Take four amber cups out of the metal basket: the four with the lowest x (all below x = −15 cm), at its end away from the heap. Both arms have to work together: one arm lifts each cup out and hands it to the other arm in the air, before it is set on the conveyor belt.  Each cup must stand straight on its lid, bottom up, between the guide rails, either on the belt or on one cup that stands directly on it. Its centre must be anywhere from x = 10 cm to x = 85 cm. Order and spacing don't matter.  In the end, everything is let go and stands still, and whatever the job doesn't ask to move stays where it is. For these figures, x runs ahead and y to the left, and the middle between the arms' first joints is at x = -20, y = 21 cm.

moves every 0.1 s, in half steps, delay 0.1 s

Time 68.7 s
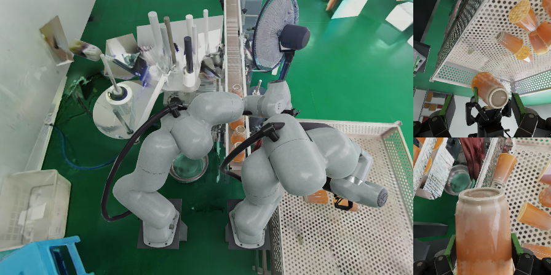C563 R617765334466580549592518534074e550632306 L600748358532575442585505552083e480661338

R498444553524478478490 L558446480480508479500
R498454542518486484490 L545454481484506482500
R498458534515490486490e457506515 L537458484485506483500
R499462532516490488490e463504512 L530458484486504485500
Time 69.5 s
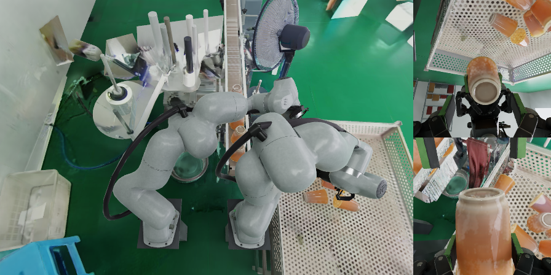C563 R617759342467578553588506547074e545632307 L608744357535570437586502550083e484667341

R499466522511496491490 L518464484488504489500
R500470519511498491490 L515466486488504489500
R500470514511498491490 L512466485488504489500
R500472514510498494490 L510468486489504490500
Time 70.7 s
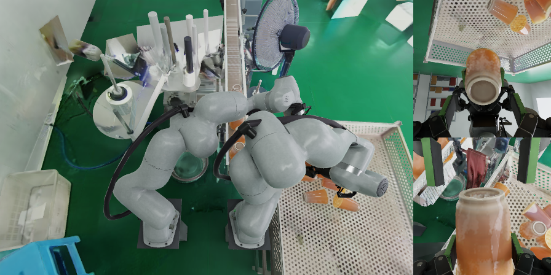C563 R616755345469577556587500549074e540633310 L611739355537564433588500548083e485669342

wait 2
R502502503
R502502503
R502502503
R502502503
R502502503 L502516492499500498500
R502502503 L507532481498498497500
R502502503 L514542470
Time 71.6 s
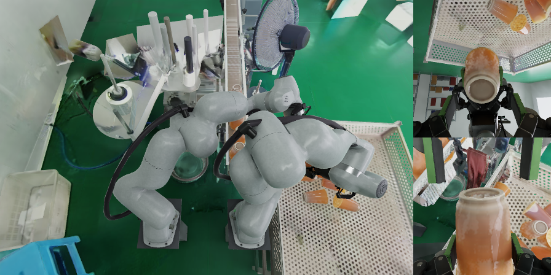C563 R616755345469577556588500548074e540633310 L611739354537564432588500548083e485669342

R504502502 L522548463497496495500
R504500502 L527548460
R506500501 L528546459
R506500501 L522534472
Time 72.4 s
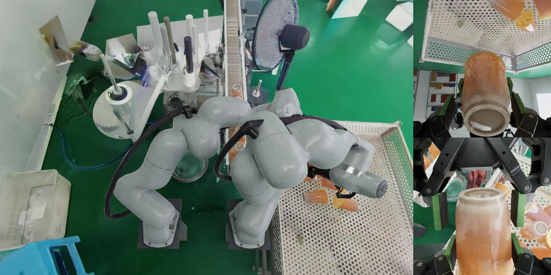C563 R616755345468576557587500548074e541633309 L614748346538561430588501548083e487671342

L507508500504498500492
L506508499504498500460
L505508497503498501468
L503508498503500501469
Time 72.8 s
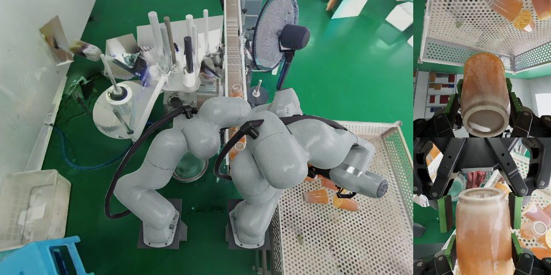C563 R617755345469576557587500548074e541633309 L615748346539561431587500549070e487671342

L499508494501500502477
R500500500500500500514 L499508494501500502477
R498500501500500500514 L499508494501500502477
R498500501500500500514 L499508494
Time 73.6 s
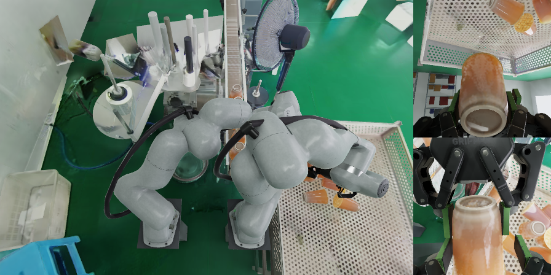C563 R617755345469576557587499549088e541633309 L615751345538562431587501549066e487671341

R493504497 L504482507
R493504497 L503484505
R493504497 L501488502
R494504499 L497492499
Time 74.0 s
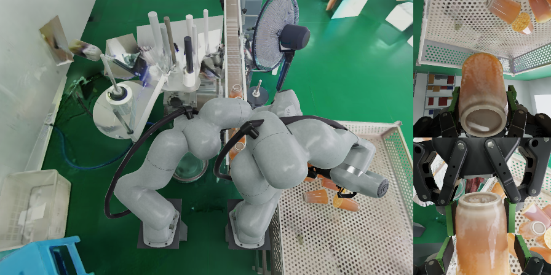C563 R617755345469576557587500549088e541633309 L616750346540562432587499550066e487671341

R501488487 L495496496
R509470478 L494496494
R516456466 L471492502499502503490
R523444457 L446486512503500505490
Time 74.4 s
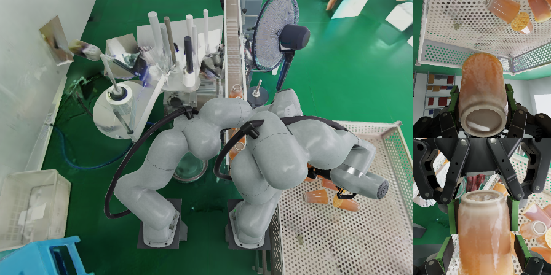C563 R617754344469576558588500548088e541633309 L616749346539562432587499550066e487670341

R526436451 L422482523510496512490
R525434449493496497500 L404480527519494519490
R521434451493496497500 L392482528525492525490
R519434451492496498500 L388484525529492531490
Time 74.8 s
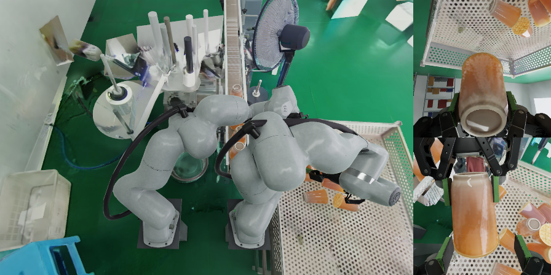C563 R621747339469574559588499547088e541633308 L609746350538565435586500551066e483665339

R512450462492498498500 L387488524533490534490
R506466472492498498500 L389492527535490533490
R500480481490498499500 L390494529535488533490
R495486484490498499500 L394496531536486532490
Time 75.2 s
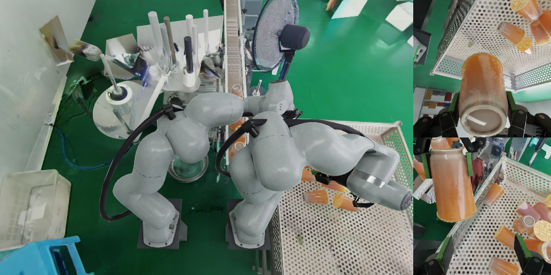C563 R623742336469574560588498548088e540633308 L596742353531577444584505554066e476653332

R495486484490498499500 L396498534537486529490
R496486486490498499500 L399496535539486528490
R497486488493498500500 L399494535539486528490
R499488491 L400492537539486528490
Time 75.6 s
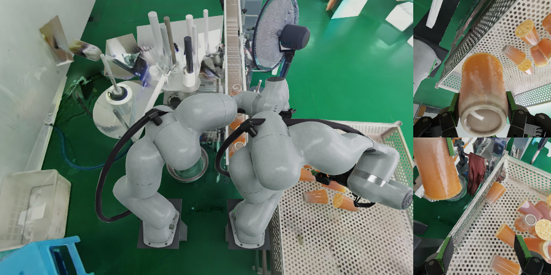C563 R623741334469576557587500549088e539633309 L581740357522588459580508559066e469644324

R501494494 L402490536540486527490
L403488537539486525490
L403490537541486524490
L401492538541486524490
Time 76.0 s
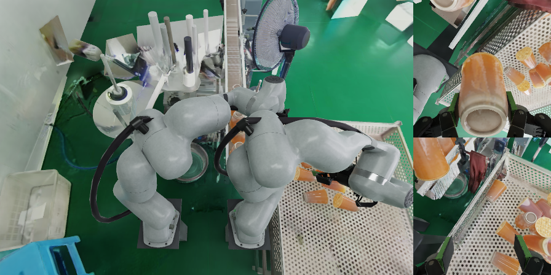C563 R623739333469577556587500549088e537633310 L568737362513595473575508565066e464639316

L402496540542486521490
L402500540542486521490
L407504537537488517490
L419506532532492513490
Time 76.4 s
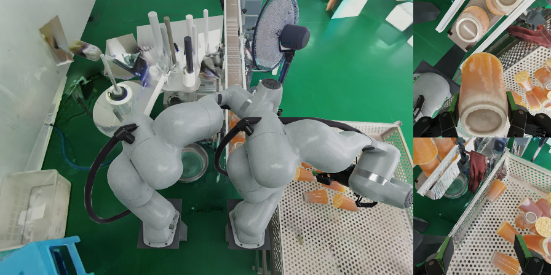C563 R623739333469577556587500549088e537633310 L555737366504599488570506571066e458635309

L431506529525494510490
L452504525520496506490
L459502526517498504490
L465502527515500502490
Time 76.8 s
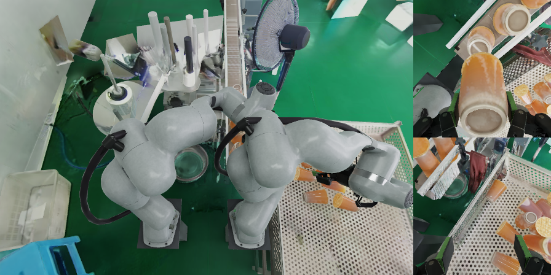C563 R623739333469577556587500549088e538633310 L547738367501600494568504573066e455633305

L467502526514502503490
L467502526514502503490
L467500526513504501490
L469498526513504501490
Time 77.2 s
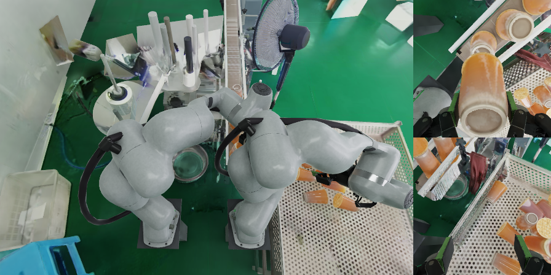C563 R623740334468576556587500549088e538633310 L545739368501600494567504574066e454633304

L468498527513506501490
L471498525513506501490
L474496523513506501490
L481496522513508501490
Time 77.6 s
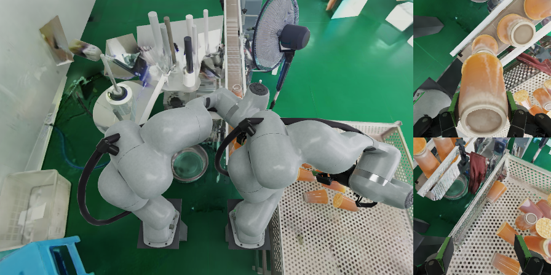C563 R623740334468576557587500549088e539633310 L542740369500600494566504575066e453633303

L484496520513508501490
L487494520513508501490
L487494520513508501490
L488494522513508501490
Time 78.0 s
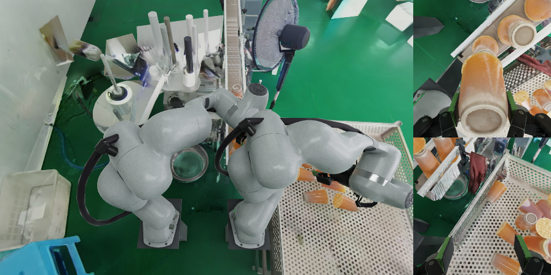C563 R623740334468576556587500549088e539633310 L541740370500600496566503575066e452632303

L489496516510506501490
L490496511506504501490
L494498506
L498500504
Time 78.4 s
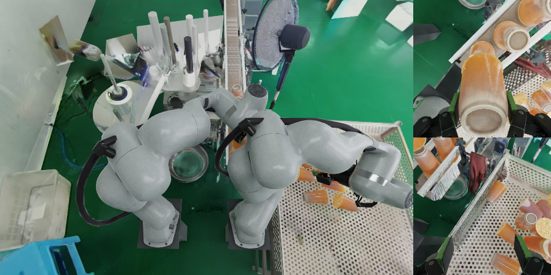C563 R623740334468576556587500549088e539633310 L540739371500600500568500573066e452632302

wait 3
L504508500498500497490
L506514499495500496490
L505522497495500496490
L507528496495498496490
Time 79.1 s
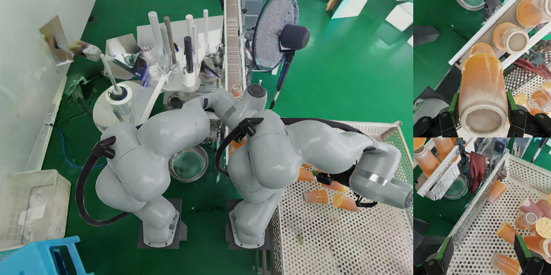C563 R623740334468576556587500549088e539633310 L539740372500600500569500573066e451632301

L508528495495498496490
L510528494495498496490
L511524495493498497490
L512524497493498497490
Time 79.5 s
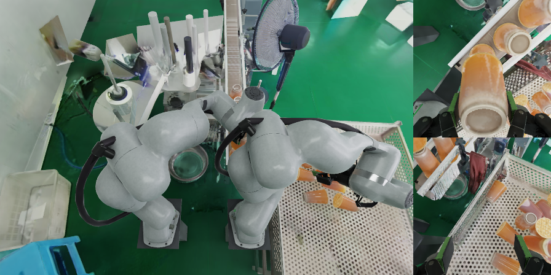C563 R623740334468576556587500549088e539633310 L539742372500600501569499573066e451632302

L515526498493498497490
L516522499493498497490
L516522499493498497490
L516520499493498497490
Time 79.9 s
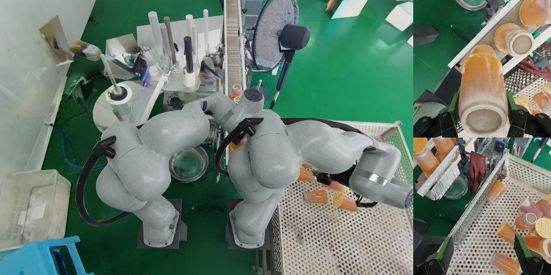C563 R623740334468576556587500549088e539633310 L538744372501600501569499573066e452632302

L516516499493498497490
L515514498493498497490
L515512498493498497490
L515512498493498497490
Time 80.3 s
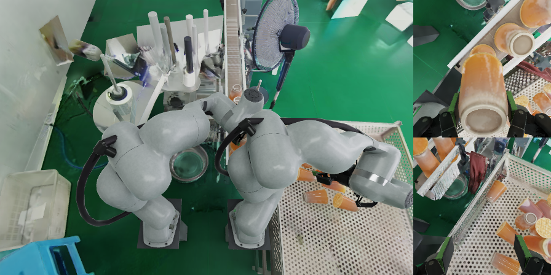C563 R623740334468576556587500549088e539633310 L538745372501600500569499573066e452632303

L515512498493498497490
L515512498493498497490
L513508499
L512502500
L510498501
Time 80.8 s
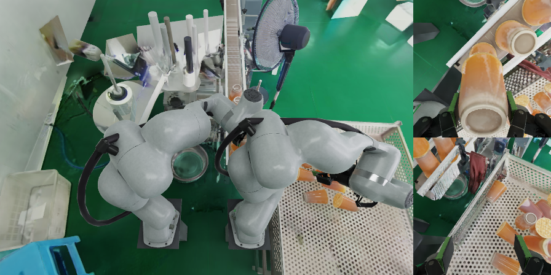C563 R623740334468576556587500549088e539633310 L539747371502600499568500573066e453633304

L506498499
hold
hold
L498498497
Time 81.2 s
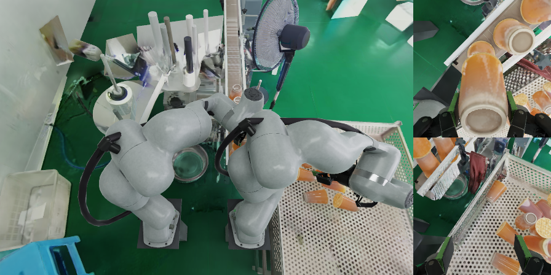C563 R623740334468576556587500549088e539633310 L541747372502600498568500573066e453633304

L498498497
L498498497
L498498497
L498498497
L498498497
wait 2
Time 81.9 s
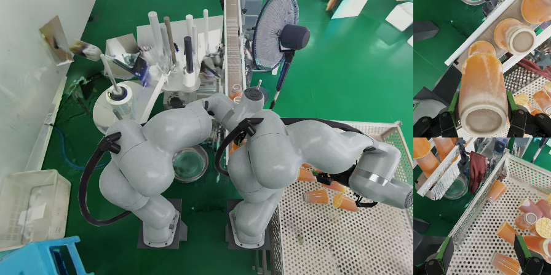C563 R623740334468576556587500549088e539633310 L541747372502600497568501573066e453633304

hold
hold
L500498500503500501521
L500498500503500501521
L498498501503500501521
